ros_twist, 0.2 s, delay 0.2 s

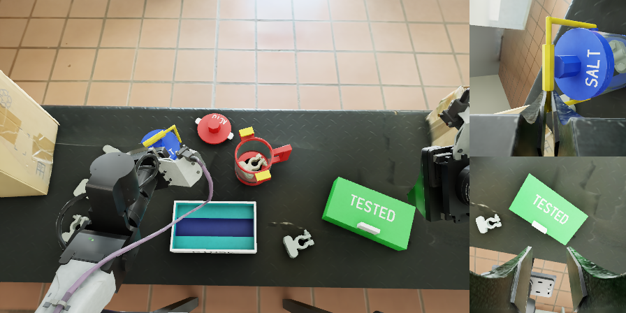R 234 -269 237, 51 11 -85, 20 -98 0, 40. L 345 220 138, 88 -9 -47, -47 -36 -81, 6. Camera 102 30 702, 38 1 -93, 1 -100 0

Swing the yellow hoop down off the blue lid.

right_twist: {linear: {x: 0.000, y: 0.000, z: 0.000}, angular: {x: 0.00, y: 0.00, z: 0.00}}
right_gripper: {position: 0.040}
left_twist: {linear: {x: 0.037, y: 0.030, z: 0.019}, angular: {x: -0.17, y: 0.20, z: 0.06}}
left_gripper: {position: 0.002}
